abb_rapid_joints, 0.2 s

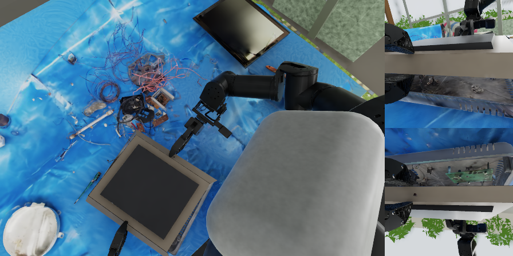R joints -43 -29 67 -59 93 -56 -43, 341 17 98, -16 95 -28, -9 27 96, 27. L joints -12 82 -81 -93 -55 -3 52, 248 297 101, 53 -78 -34, -11 33 -94, 35. Camera 161 67 931, 24 -20 -95, -64 -77 0
T_ROB_R: MoveAbsJ [-43.0,-28.6,66.5,-58.6,92.7,-55.6,-42.6], vmax, fine, tool0;
T_ROB_R: g_MoveTo 26.9;
T_ROB_L: MoveAbsJ [-12.0,82.4,-80.7,-92.8,-55.4,-3.0,52.0], vmax, fine, tool0;
T_ROB_L: g_MoveTo 34.8;

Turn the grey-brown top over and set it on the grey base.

T_ROB_R: MoveAbsJ [-45.6,-24.8,69.4,-52.9,96.3,-55.5,-47.6], vmax, fine, tool0;
T_ROB_R: g_MoveTo 22.5;
T_ROB_L: MoveAbsJ [-10.5,81.5,-81.7,-93.0,-54.4,-0.4,52.8], vmax, fine, tool0;
T_ROB_L: g_MoveTo 31.8;
